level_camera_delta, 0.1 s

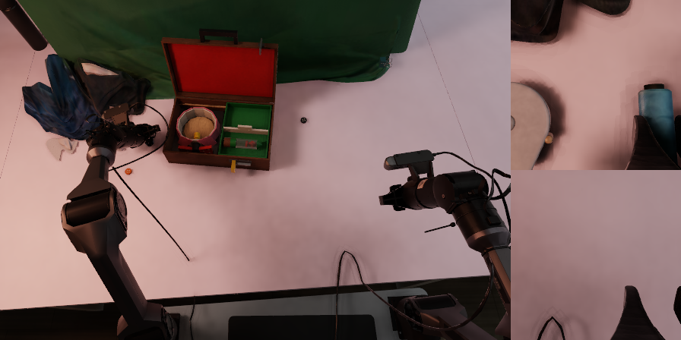R 317 738 269, -4 95 30, 99 0 15, 33. L -347 875 522, 12 84 53, 94 -26 20, 23. Camera 903, -2 91 42, 100 2 0

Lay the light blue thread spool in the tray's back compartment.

R500500500500500500499 L520443509501502500493
